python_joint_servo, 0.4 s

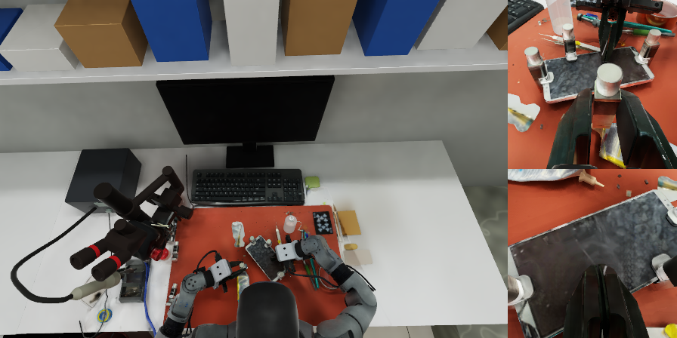R joints -44 -43 37 -2 13 11 69, 227 -23 28, -16 75 -64, 97 23 3, 0. L joints 10 49 11 -42 -32 28 -50, 191 85 84, 36 -85 -39, -92 -40 1, 16. Camera 74 25 978, 47 3 -88, 2 -100 -2
right.servo_j([-0.776, -0.752, 0.646, -0.038, 0.233, 0.194, 1.211])
right.gripper.move(0.000)
left.servo_j([0.179, 0.862, 0.190, -0.740, -0.562, 0.482, -0.872])
left.gripper.move(0.016)

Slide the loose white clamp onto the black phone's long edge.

right.servo_j([-0.765, -0.758, 0.665, -0.031, 0.217, 0.218, 1.205])
left.servo_j([0.231, 0.790, 0.072, -0.912, -0.495, 0.581, -0.656])
left.gripper.move(0.000)
